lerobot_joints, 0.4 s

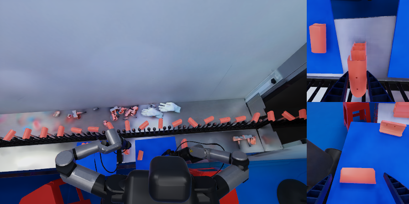R joints -45 -68 79 -117 66 -33 8, 161 -41 52, -25 75 -61, 96 28 -5, 94. L joints -57 90 -67 -132 -100 -66 26, 261 254 106, 1 -7 -100, -8 99 -7, 31. Camera 58 26 1291, 45 2 -89, 2 -100 -1
{"right_j1.pos": -45.4, "right_j2.pos": -68.1, "right_j3.pos": 79.3, "right_j4.pos": -116.6, "right_j5.pos": 66.2, "right_j6.pos": -33.0, "right_j7.pos": 8.1, "right_grip.pos": 92, "left_j1.pos": -57.4, "left_j2.pos": 89.6, "left_j3.pos": -66.9, "left_j4.pos": -132.0, "left_j5.pos": -99.7, "left_j6.pos": -65.9, "left_j7.pos": 26.0, "left_grip.pos": 30}

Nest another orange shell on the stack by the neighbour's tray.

{"right_j1.pos": -44.6, "right_j2.pos": -66.7, "right_j3.pos": 79.7, "right_j4.pos": -115.0, "right_j5.pos": 66.5, "right_j6.pos": -32.6, "right_j7.pos": 7.1, "right_grip.pos": 93, "left_j1.pos": -56.9, "left_j2.pos": 89.1, "left_j3.pos": -67.4, "left_j4.pos": -131.8, "left_j5.pos": -100.4, "left_j6.pos": -65.5, "left_j7.pos": 25.6, "left_grip.pos": 20}
